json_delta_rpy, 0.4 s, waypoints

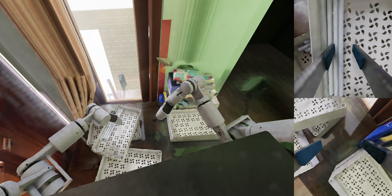R 474 -183 176, 27 26 -93, 69 -73 0, 94. L 545 99 85, 28 -18 -94, -52 -85 1, 40. Base. Head -16 52. Camera 59 -16 853, 63 -15 -76, -26 -97 -3

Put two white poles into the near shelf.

{"right": {"position": {"x": 0.9, "y": 0.5, "z": 0.8}, "rotation": {"roll": 0.1, "pitch": 0.0, "yaw": 0.0}}, "left": {"position": {"x": -7.0, "y": -11.2, "z": 0.7}, "rotation": {"roll": -0.4, "pitch": 0.3, "yaw": 0.1}, "grip": 0.42}, "base": {"forward": 0.0, "left": 0.0, "turn_left": 0.1}, "head": {"pan": 0.0, "tilt": -0.3}}
